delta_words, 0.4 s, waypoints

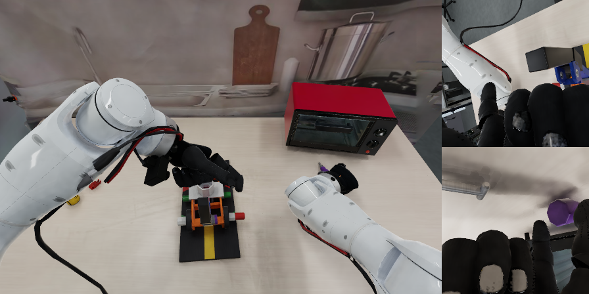R 365 676 490, -6 66 75, -100 0 -8, 35, tips -11 -131 195, -3 -180 191, -4 -127 90, 6 -125 86, 10 -127 69. L 4 385 243, 66 20 -73, 25 86 45, 60, tips -47 121 192, -38 192 188, -11 134 94, -1 132 79, 10 126 67. Camera 699, -1 73 68, 100 2 0

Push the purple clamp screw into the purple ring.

R left 2 down 8 away 9 tipaway 0 open 3t500500500i500500500m500500500l500500500 L right 0 tipaway 0 open 2t501499500i500500500m500500500
